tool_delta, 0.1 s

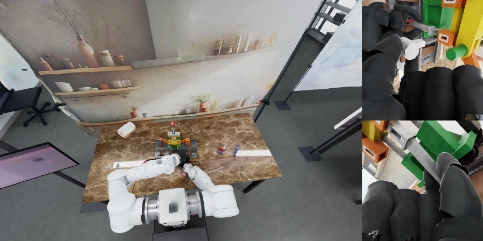R -57 1188 604, 4 5 100, 100 8 -4, 10, tips 17 -132 202, 20 -151 184, -24 -127 100, -12 -128 91, 9 -120 81. L -43 1092 504, -28 92 26, 69 1 72, 17, tips -18 131 201, -11 150 191, -28 125 101, -16 123 93, 2 118 87. Camera 1262, -2 79 62, 100 2 0

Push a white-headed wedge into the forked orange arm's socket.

R508505501500501495490t500499500i500500500 L500500500500500500483t499499500i500500500
